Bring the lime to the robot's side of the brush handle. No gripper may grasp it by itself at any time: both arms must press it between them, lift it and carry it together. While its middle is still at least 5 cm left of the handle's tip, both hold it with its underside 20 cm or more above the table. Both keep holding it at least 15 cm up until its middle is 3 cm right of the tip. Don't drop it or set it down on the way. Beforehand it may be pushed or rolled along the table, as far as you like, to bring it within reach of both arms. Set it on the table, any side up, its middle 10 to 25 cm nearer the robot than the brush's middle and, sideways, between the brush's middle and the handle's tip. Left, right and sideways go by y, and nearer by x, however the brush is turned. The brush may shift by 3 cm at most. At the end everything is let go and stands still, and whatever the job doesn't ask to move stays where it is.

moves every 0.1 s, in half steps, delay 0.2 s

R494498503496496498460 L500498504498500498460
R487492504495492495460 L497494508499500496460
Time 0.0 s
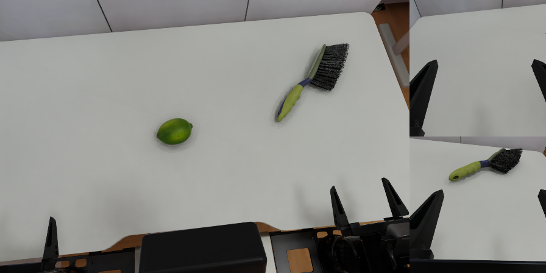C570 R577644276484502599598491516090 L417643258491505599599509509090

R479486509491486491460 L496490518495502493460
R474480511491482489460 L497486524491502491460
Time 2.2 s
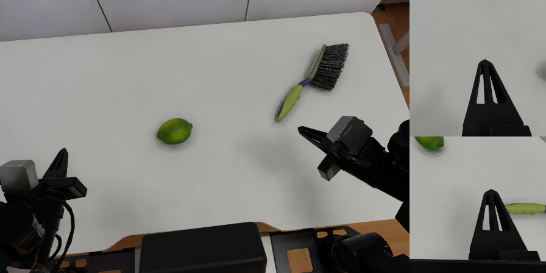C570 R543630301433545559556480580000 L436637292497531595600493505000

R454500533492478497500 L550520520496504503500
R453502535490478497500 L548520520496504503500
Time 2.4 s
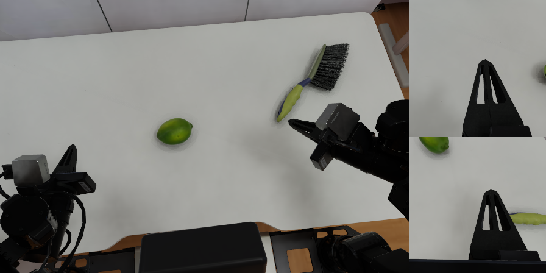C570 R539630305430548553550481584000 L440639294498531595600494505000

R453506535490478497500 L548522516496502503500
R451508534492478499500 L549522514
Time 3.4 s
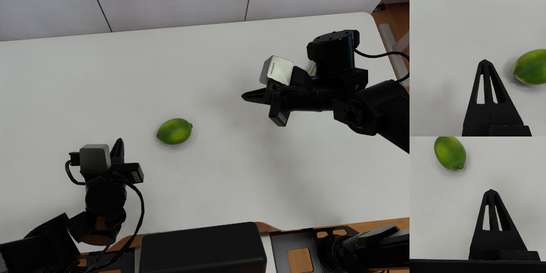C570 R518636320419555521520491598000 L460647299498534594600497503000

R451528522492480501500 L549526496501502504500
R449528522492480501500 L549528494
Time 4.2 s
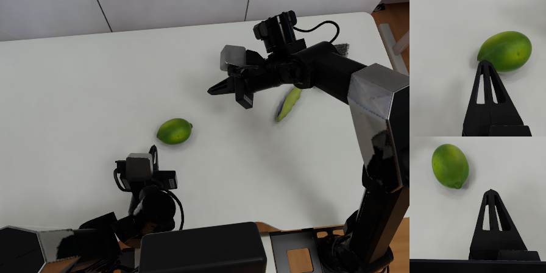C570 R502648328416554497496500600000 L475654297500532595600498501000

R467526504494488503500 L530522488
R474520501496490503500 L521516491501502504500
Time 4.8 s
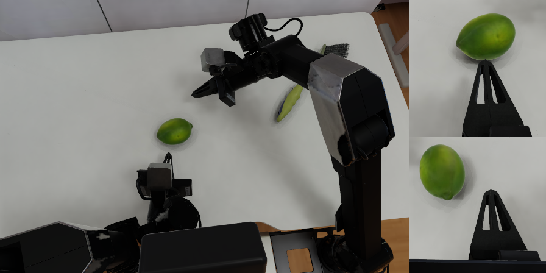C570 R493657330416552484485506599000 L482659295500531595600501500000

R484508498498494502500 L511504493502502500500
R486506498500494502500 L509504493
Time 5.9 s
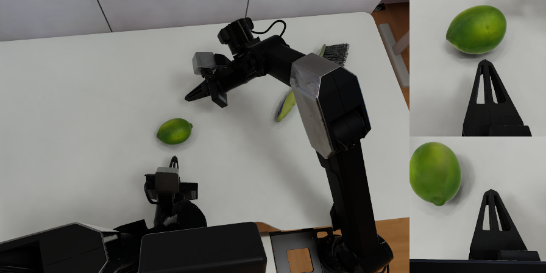C570 R490661330416551479481508598000 L484661293500530595600501499000

hold
hold
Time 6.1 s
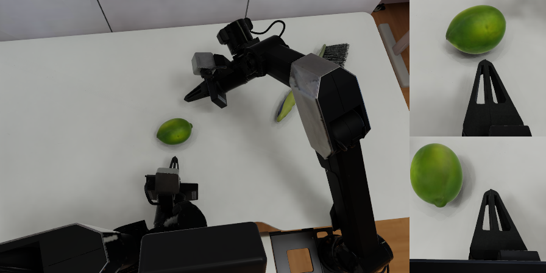C570 R490660330416551479480508598000 L484661293501530595600501499000

hold
hold
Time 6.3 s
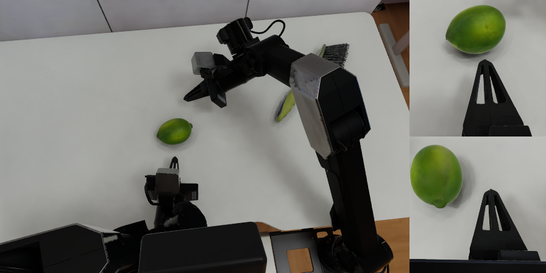C570 R489660330416550479480508598000 L485661293501530595600500499000

R488508497 L500508504
R477516491 L499516508
R462530483 L496532516
R456540478 L491540521
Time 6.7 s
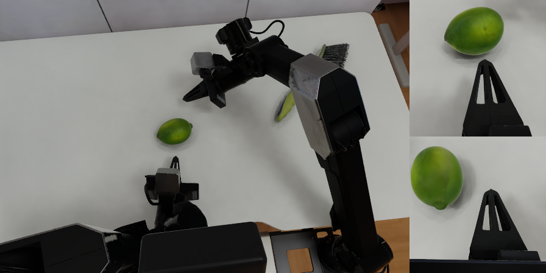C570 R488660329416550479480507598000 L485661293501529596600498499000

R470532484 L490534517499500506500
R478526483 L492528519499500506500
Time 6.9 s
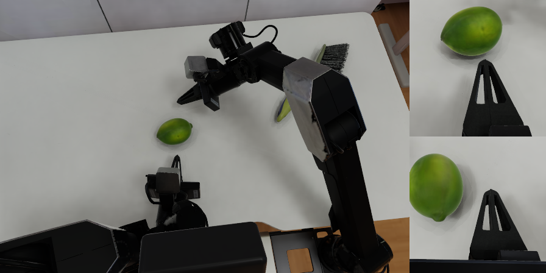C570 R483663327416549479480507598000 L485663295502529596600498499000

R480524483 L493522521
R478524481 L491520521
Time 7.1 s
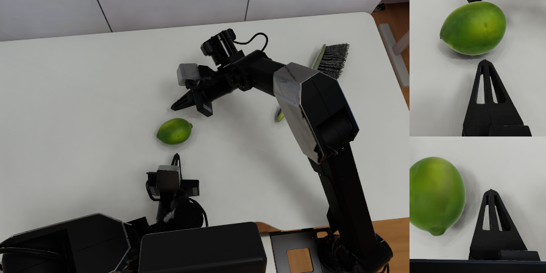C570 R480667325416549478479508598000 L485665297502528596600498498000

R485516478 L492514519
R494512481 L492510517
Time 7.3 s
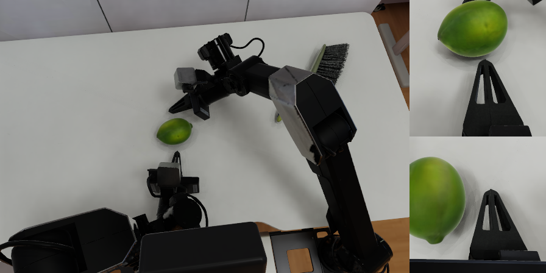C570 R478668323416549478479508597000 L485666299502528596600499498000

R498508484 L494506515
R498506488 L494506513
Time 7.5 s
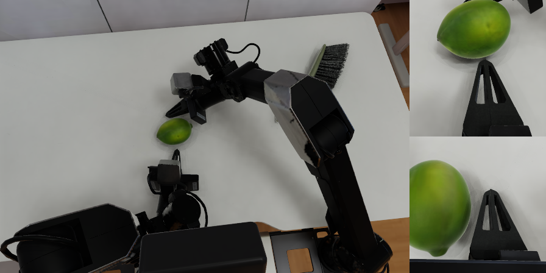C570 R478669321416550478479508597000 L484667300501529596600500499000

R499504492 L495506509
R501502490 L495504509
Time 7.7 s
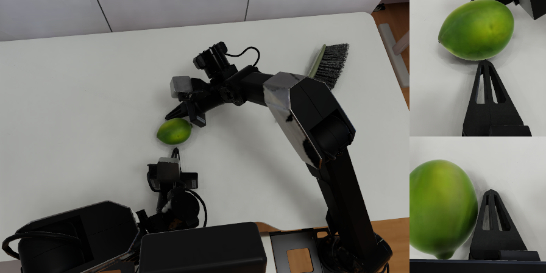C570 R477670320416550478479508597000 L484667301501529596600500499000

R501502488 L497502512
R501502488 L496502514
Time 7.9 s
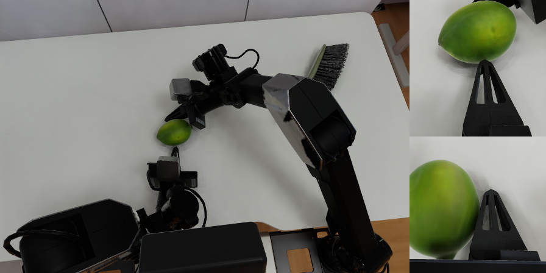C570 R477670319416550478479508597000 L484667301501529596600500499000

R501502492 L497502510
R501502494 L495502507
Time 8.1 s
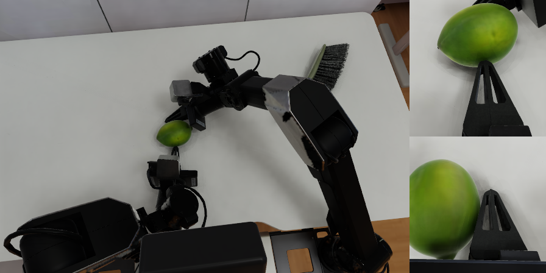C570 R478670319416550480480506598000 L484667302502529596600500498000

R499502492 L495502505
R499502492 L495502505
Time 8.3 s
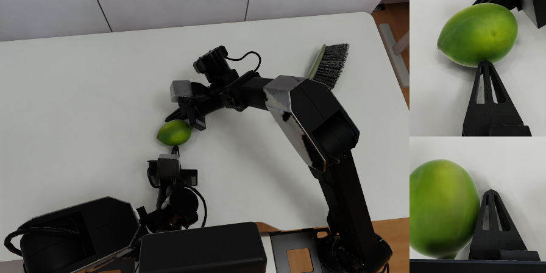C570 R478670319416550480480506598000 L484668302502529596600500498000

R499502492 L495502505
R499502492 L495502505
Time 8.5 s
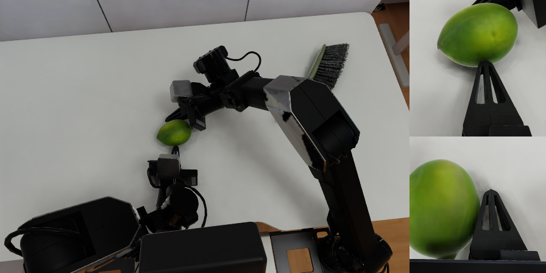C570 R478670319416550480481506598000 L484668302502529596600500498000

R499502494 L495500505
R499502492 L496500503
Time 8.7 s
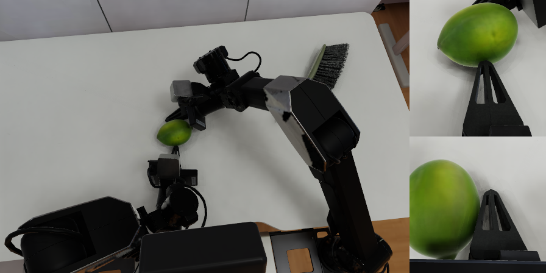C570 R478670320416550481481506598000 L484668302502529596600501498000

R499502492 L496500503
R501490492498502500500 L495488505500502500500
R503478490498506500500 L495476507500506500500
R509458493498512502500 L497454508500512498500
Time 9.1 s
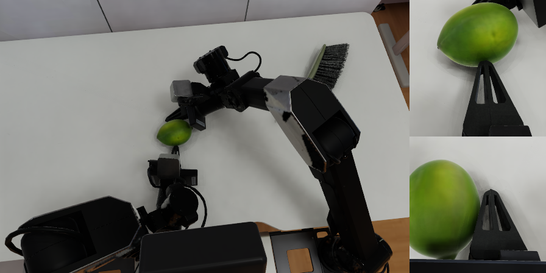C570 R478669320416550482483506598000 L484668302503530595600502496000

R515444494498516502500 L501434508502516496500
R523440495500518500500 L505422509505518493500
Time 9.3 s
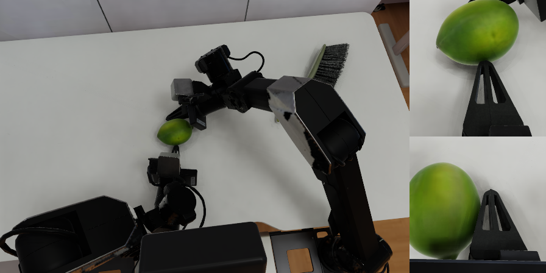C570 R479666320415550485487507599000 L484666303507532595600504492000

R527440495500518500500 L509418509507518491500
R531444496498518502500 L515418510507518493500
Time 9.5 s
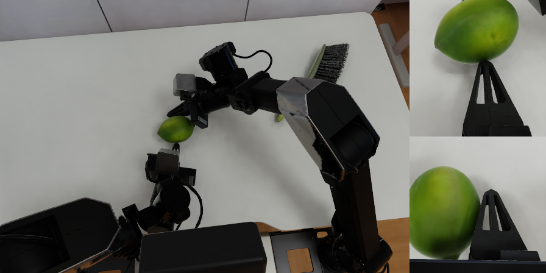C570 R481659321414550494496506600000 L486660303516532593598504482000

R534446498498518502500 L519418510507518493500
R538448499498520500500 L523418511507518491500
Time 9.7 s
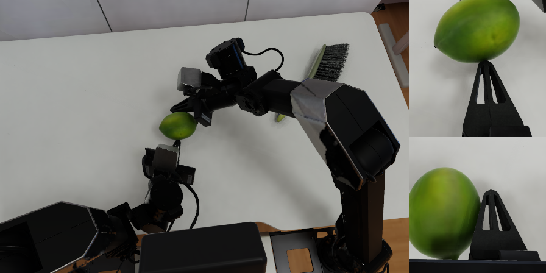C570 R485653321413550500503506600000 L488655303522532592597504475000

R540450499498520500500 L525418513505518489500
R543452497500518500500 L527422513505518491500
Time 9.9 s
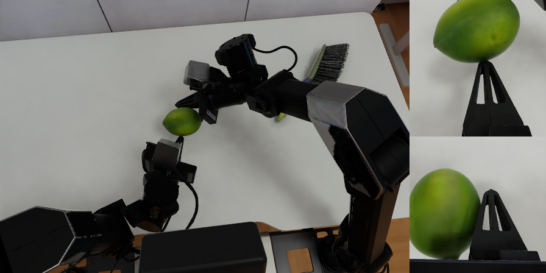C570 R487649322413550505509507599000 L489651303528532591595504470000

R545452497498518500500 L529422514507518491500
R547456498498518500500 L531424514507518491500
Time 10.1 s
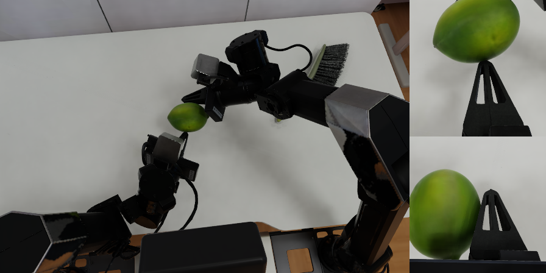C570 R492644322414549512517506598000 L492647304535532588593503463000

R547458498498518500500 L533426514507518491500
R549458496496520500500 L534428514507518493500
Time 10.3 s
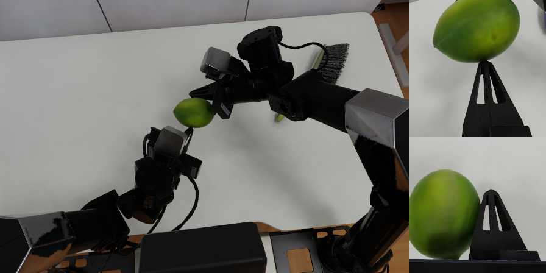C570 R496639323415549518524506597000 L496642305541532585590502456000

R549460496496520500500 L536428515507518493500
R549460496498518502500 L536430515505518493500
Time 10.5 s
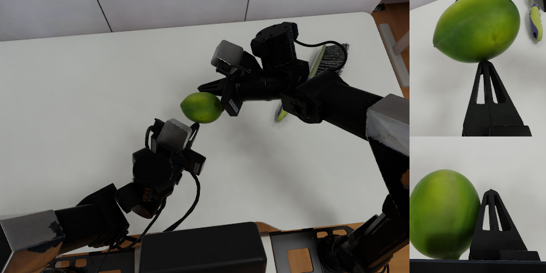C570 R501634324417549525531506595000 L499637306547531582586502450000

R549462496498518502500 L538432515505518493500
R549462494496518500500 L538434515507520493500
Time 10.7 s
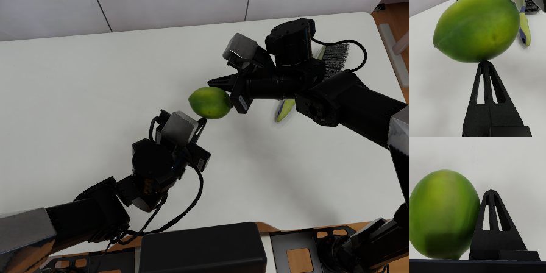C570 R508629325419549533540506591000 L504632306555531578582501442000

R551462494496518500500 L540436515507520493500
R549460496498518500500 L542438517505518493500
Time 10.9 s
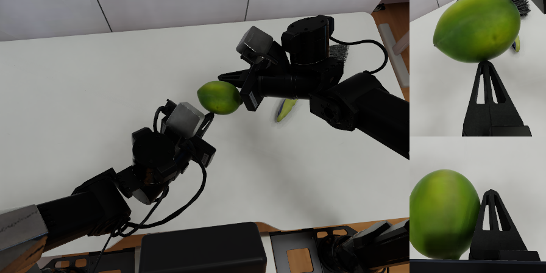C570 R513625325422549538547506588000 L508626307561530573577501436000

R549460498500518502500 L544444518505520493500
R549458496500518502500 L546448518505520495500
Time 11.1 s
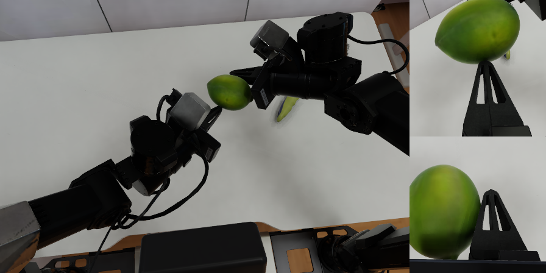C570 R518622325425550544554506584000 L511621308566528569572500431000

R549458496498518502500 L548452518504520497500
R541464495498514502500 L542460515504516497500
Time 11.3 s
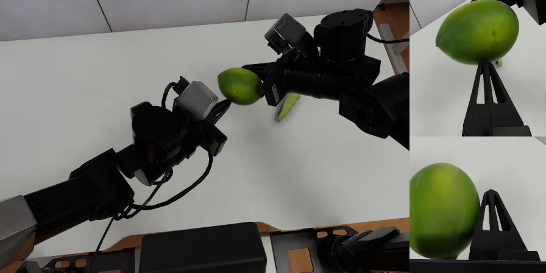C570 R524618326429550550560507580000 L515617309572527564567500426000

R531468496500510502500 L537470513502514496500
R513482494 L525488509500508498500
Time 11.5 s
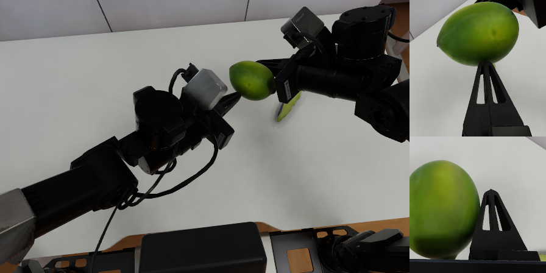C570 R528615326432550554565507576000 L519612310575526561563500422000

R499490494 L513500506
R493494493 L510506501
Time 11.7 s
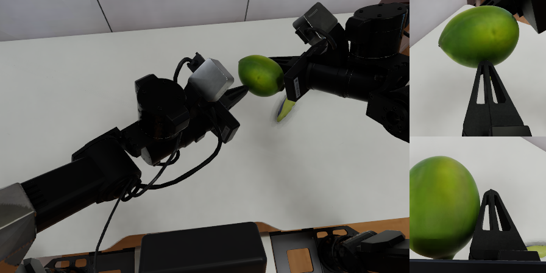C570 R530615326434551555567507574000 L520611311576525559561499421000

R491494493500494502500 L508506501
R491494493500494502500 L508506501
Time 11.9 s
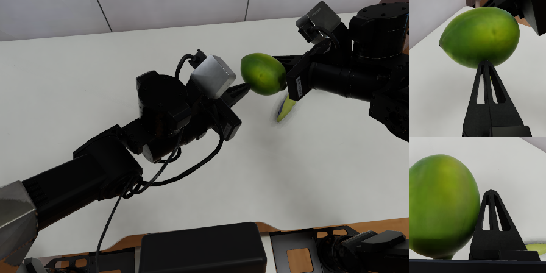C570 R530615326434551555567507574000 L520611311576525559562499421000

R491494493500494502500 L508506501
R491494493500494504500 L508506501
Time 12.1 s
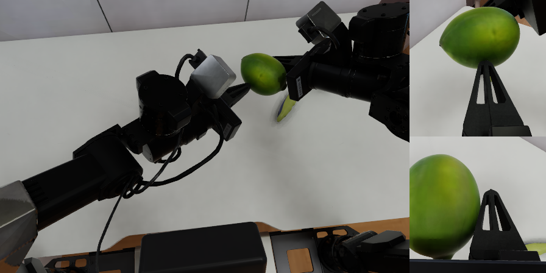C570 R530615326434551555567507574000 L520611311576525559562499421000

R491494493500494504500 L508506501
R507496491 L524508499
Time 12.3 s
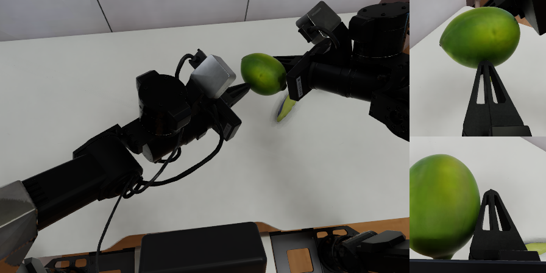C570 R530615326434551555567507574000 L520611311576525559562499421000

R523496491 L539508495
R546496488502498502500 L561514494
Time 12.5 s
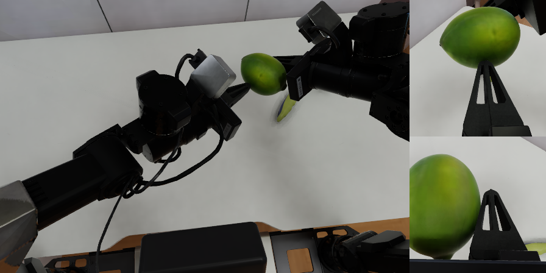C570 R532614326433550554566508575000 L521611312576525560562500421000

R562500488 L580516488500506502500
R570500489 L589522485500506502500
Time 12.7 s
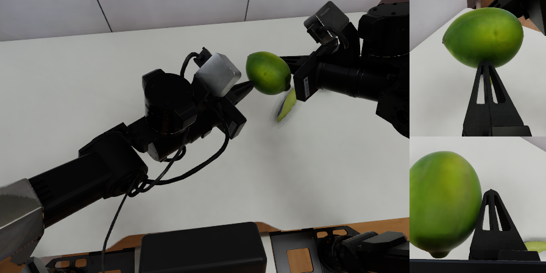C570 R535614325432550554566507575000 L524610312576524561563500422000

R572502489 L588526487
R572504489 L589530485498506502500
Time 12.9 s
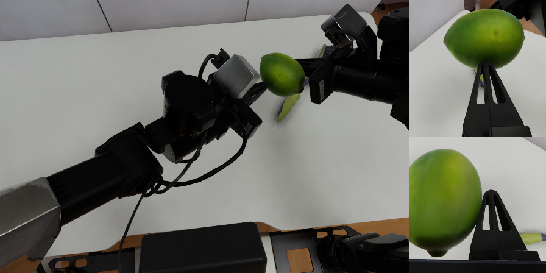C570 R544615324432550554565507575000 L532610311576524560562501422000

R572506489500504502500 L591532485496506501500
R572512489 L589536485496504501500
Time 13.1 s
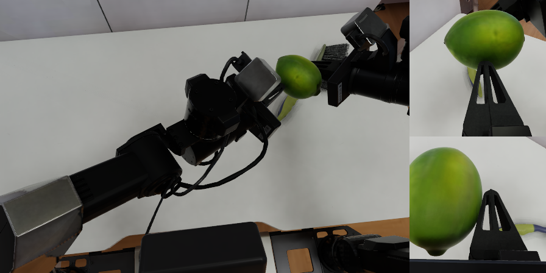C570 R549615323432550554565507576000 L537611310577523560561501421000

R570516489 L589544485
R564528488 L581558484498504504500
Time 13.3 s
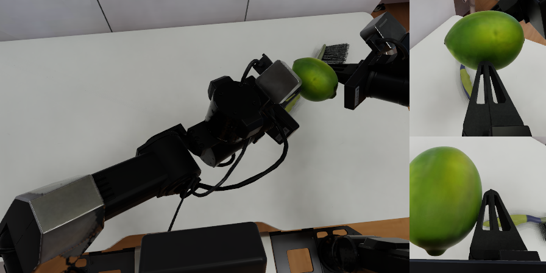C570 R558617322433550555566506575000 L546611310577523560561501421000

R558538487 L575572483498506504500
R544554487 L561588483495506505500
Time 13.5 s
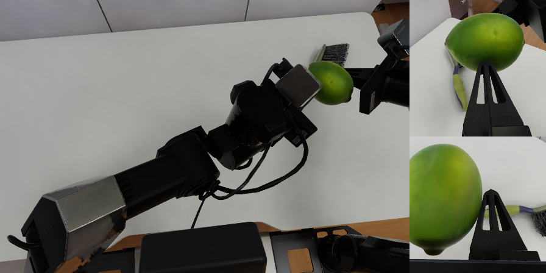C570 R564620321433550555566505575000 L552614309577522559561501420000

R530560488496504503500 L549596482495504505500
R516566486 L534600482498504504500
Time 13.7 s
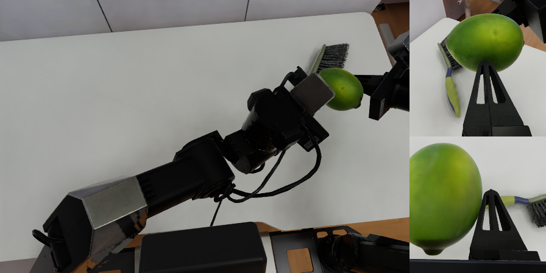C570 R567624321434550555566506574000 L556618308578523559560501420000

R508568485 L525602481498504504500
R500568484 L516604482495504505500
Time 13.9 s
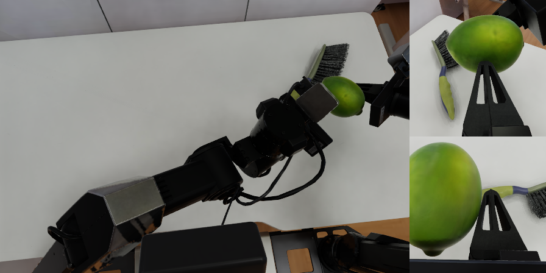C570 R570633320435551556568506573000 L559626307578521559560500420000

R496568483 L512602481495504505500
R492568485500498504500 L510602483497504506500
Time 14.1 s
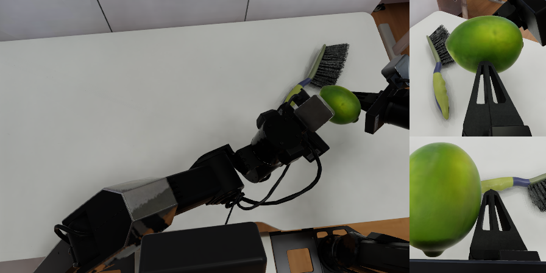C570 R571640319435551556568506573000 L559633307578521558560500420000

R492570485 L508604483497504506500
R492572485 L508604483495504505500
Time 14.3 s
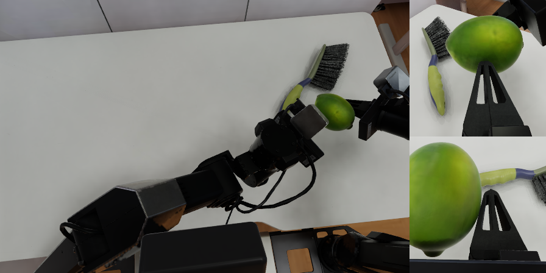C570 R571646319436551557568505573000 L559639306579521558559500420000

R490574485497500506500 L508606483495504507500
R492570487 L508604483495504507500
